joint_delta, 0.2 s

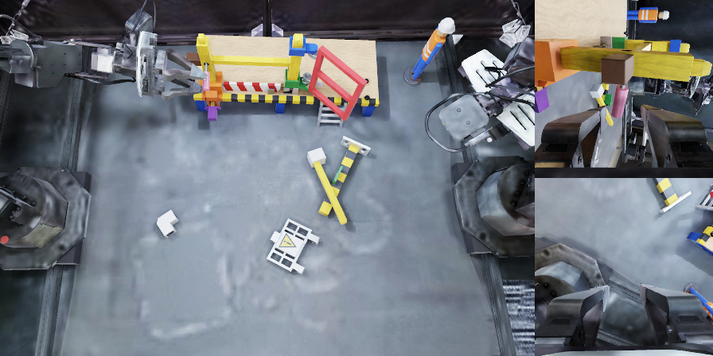R joints -34 -37 37 0 88 -61, 94 -326 212, 1 1 -100, 89 46 1, 32. L joints 62 5 47 -101 62 50, 220 132 157, -5 -96 -27, 1 -27 96, 33. Camera -177 20 787, 31 -1 -95, -3 -100 0

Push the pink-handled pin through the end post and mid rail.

R500500500500500500499 L492490515491498506501
